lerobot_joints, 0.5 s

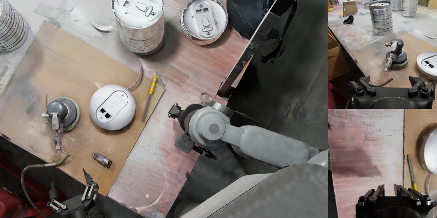R joints -76 64 1 121 -82 -12 -79, 308 -121 55, 32 5 -94, 84 45 31, 24. L joints 111 -73 -32 -125 -8 19 -1, 307 225 135, 82 -10 -56, -14 -99 -4, 89. Camera 164 10 1278, 14 -9 -99, -53 -85 0
{"right_j1.pos": -75.8, "right_j2.pos": 63.7, "right_j3.pos": 1.0, "right_j4.pos": 120.7, "right_j5.pos": -82.5, "right_j6.pos": -12.3, "right_j7.pos": -78.7, "right_grip.pos": 26, "left_j1.pos": 110.7, "left_j2.pos": -73.1, "left_j3.pos": -32.2, "left_j4.pos": -125.0, "left_j5.pos": -7.8, "left_j6.pos": 18.8, "left_j7.pos": -1.0, "left_grip.pos": 100}

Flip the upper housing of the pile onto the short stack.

{"right_j1.pos": -91.9, "right_j2.pos": 65.4, "right_j3.pos": 2.4, "right_j4.pos": 127.9, "right_j5.pos": -94.3, "right_j6.pos": -26.7, "right_j7.pos": -79.5, "right_grip.pos": 27, "left_j1.pos": 110.7, "left_j2.pos": -73.1, "left_j3.pos": -32.2, "left_j4.pos": -125.0, "left_j5.pos": -7.8, "left_j6.pos": 18.8, "left_j7.pos": -1.0, "left_grip.pos": 100}
